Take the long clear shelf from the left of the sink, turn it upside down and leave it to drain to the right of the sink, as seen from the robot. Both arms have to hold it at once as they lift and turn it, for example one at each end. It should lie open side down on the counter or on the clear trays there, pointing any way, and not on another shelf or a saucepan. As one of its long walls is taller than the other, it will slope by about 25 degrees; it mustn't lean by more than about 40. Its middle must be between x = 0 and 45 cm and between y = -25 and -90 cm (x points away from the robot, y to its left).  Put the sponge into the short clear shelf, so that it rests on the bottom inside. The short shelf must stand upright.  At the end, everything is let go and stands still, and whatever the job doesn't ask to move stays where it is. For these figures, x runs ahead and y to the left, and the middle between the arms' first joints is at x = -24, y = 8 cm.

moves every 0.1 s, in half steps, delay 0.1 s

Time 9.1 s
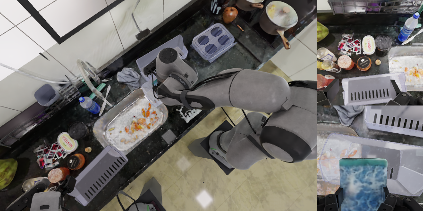C576 R506739338498600501576501565066e585610270 L406682220469588536577502564088e517637117

R493516544497522495490
R495510524498516496490
R497506513498512496490
R500504506498510496490
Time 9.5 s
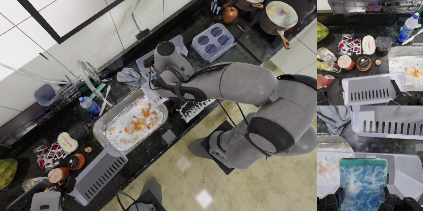C576 R505741343498600501580501560066e580611274 L406682220469588536577502564088e517637117

R502502504498508496490
R503502503498508496490
R503502503498506496490
R504502501498506496490
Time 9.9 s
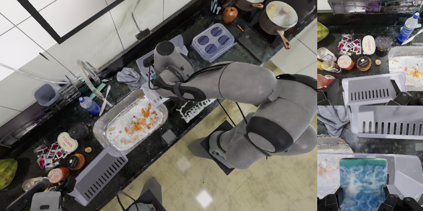C576 R504741344499600501581501558066e579611274 L406682220469588536577502564088e517637117

R504502501
hold
hold
hold
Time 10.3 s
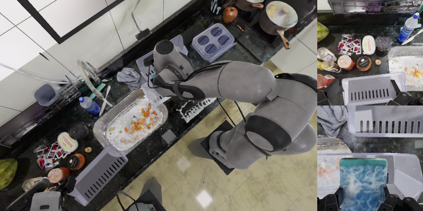C576 R505741344500600500583500556066e579611274 L406682220469588536577502564088e517637117

hold
hold
hold
hold
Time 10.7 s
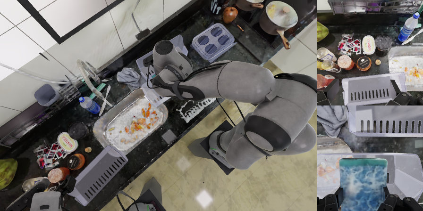C576 R505741344500600500582500557066e579612274 L406682220469588536577502564088e517637117

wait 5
R501506496
R499512492
R499528492
R499544492
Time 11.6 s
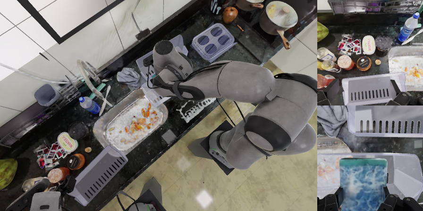C576 R505741344501600500582500557066e578612275 L406682220469588536577502564088e517637117

R500560494
R497572497
R496582499
R494586498
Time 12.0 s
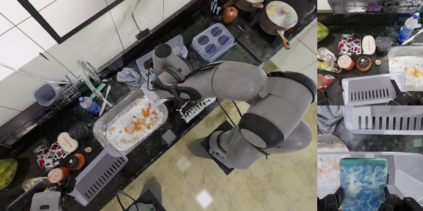C576 R506749343502600500582498557066e574613277 L406682220469588536577502564088e517637117

R494596495
R492602491500500506490
R494606489499498507490
R494604489499498507490
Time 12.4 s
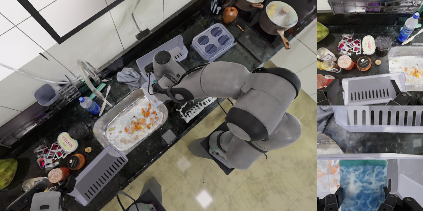C576 R506762343503600500583497556066e566617282 L406682220469588536577502564088e517637117

R495594490499498507490
R495582493499498507490
R495564496499496507490
R494550500499496507490
